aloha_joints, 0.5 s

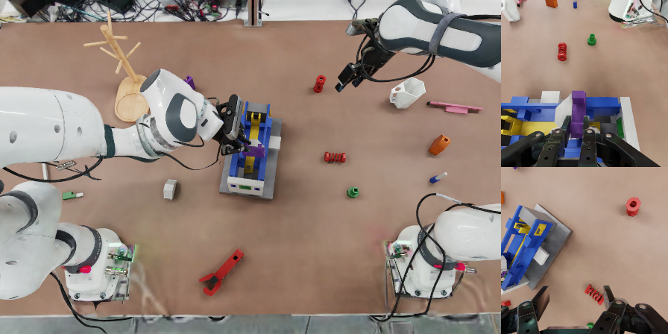R joints -1 -6 21 -128 26 121 -23, 451 -273 272, -12 33 -94, 47 -81 -34, 70. L joints -92 1 36 -138 -69 151 102, 288 38 204, -10 -61 -79, -99 15 1, 17. Camera -86 22 1039, 34 0 -94, -1 -100 0
[-1.598, 0.019, 0.632, -2.413, -1.196, 2.643, 1.780, 0.20, -0.018, -0.102, 0.362, -2.232, 0.460, 2.105, -0.402, 0.83]

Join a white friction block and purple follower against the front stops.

[-1.581, 0.044, 0.632, -2.429, -1.363, 2.616, 1.948, 0.00, -0.018, -0.102, 0.362, -2.232, 0.460, 2.105, -0.402, 0.83]
